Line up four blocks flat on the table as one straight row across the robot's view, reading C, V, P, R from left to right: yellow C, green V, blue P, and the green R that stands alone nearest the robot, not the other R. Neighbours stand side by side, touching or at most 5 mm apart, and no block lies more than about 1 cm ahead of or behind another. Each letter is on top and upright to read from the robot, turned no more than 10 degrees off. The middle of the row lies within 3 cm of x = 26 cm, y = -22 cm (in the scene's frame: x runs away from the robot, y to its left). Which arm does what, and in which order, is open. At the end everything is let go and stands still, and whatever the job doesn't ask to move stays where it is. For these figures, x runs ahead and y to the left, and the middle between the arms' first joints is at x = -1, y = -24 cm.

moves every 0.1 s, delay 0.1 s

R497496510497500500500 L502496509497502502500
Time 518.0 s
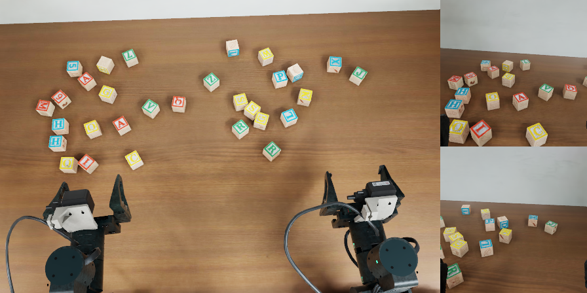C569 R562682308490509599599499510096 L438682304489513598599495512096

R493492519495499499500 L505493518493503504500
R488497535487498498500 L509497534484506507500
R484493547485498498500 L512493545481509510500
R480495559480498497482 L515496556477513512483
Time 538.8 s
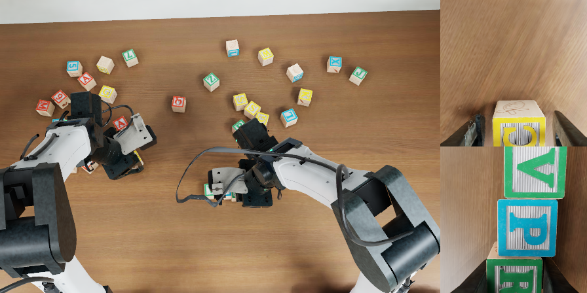C569 R509725308468594495492503600029 L448725328529595516554498416046

R498500507
R498500506
R500500505
R501500504
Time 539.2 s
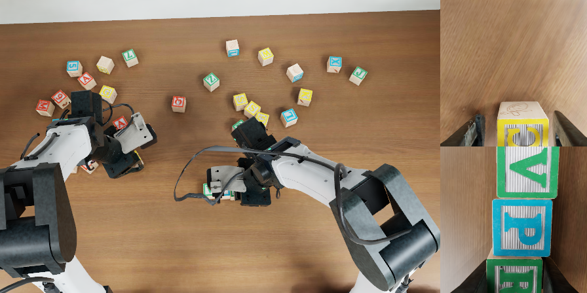C569 R508725309468594495494503600029 L448725328528595516554498416046

R501500503
R501500503
R501500502
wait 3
R500499501500500500522 L500500500501500500470
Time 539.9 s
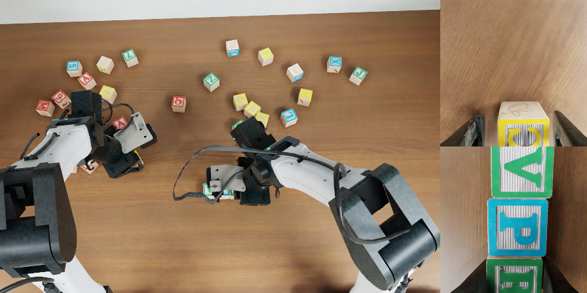C569 R508725309468595496494503600029 L448725329528595516554498416046

R500499501500500500522 L500499500501500500470
R500499501500500501514 L500500500500500500486
R498497500 L500500500500500500487
R498497500 L500500500500500500487
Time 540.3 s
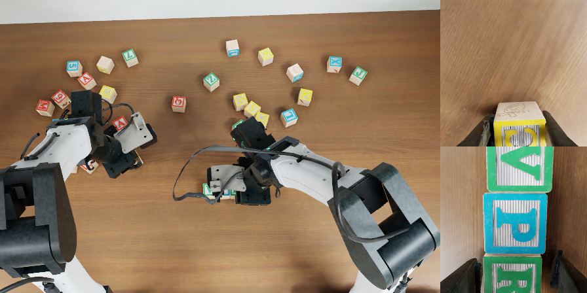C569 R509726309470595496495502600049 L448725329528595516554498416030

R498497500 L500500500500500500487
R498487501502500503500 L500489501503500500490
R497477501504500504500 L500479501505500500490
R497464501506500506500 L500466501507500501490
R498454501507500507500 L500457500509500501490
R507452502505504505500 L512452496509507500490
R517453503502508503500 L525450492507513499490
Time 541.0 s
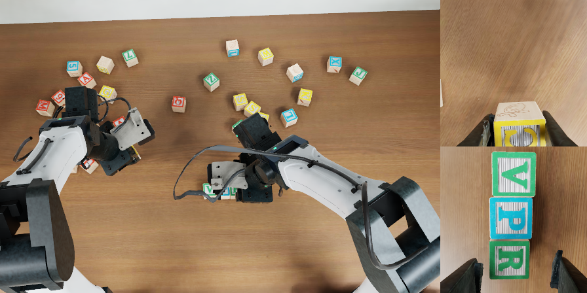C569 R509715309466594501495497600049 L448714329527593523554505416030

R533459503500514501500 L544463479504521499490
R546465504499518501500 L556475469503526499490
R552472504498518501506 L563489462502528498490
R553479503498517501506 L563500457500528498490
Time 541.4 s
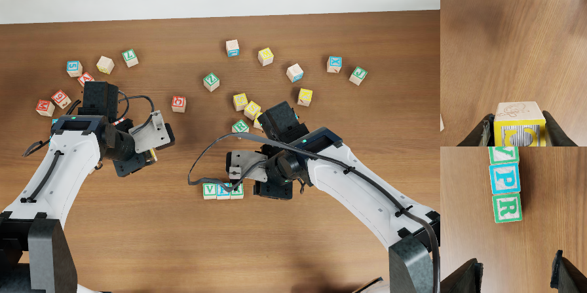C569 R523704311467594505512499599052 L465704322532593519531508405030

R549486501498514501500 L554515458497523499490
R544490500498512501500 L545523462495519500490
R533494498498507500500 L527525475496511500490
R523497498498504500500 L512527484497506500490
